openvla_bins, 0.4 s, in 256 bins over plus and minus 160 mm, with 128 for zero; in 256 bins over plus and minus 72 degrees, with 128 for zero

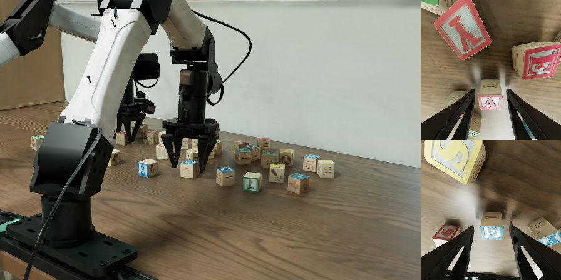R -46 51 1039, -7 98 16, 92 13 -37, 59. L -225 -10 1287, -3 97 24, 82 16 -55, 51. Camera 341, 1 -97 -25

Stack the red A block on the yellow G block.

127 132 129 120 127 131 151 128 128 128 128 128 128 128
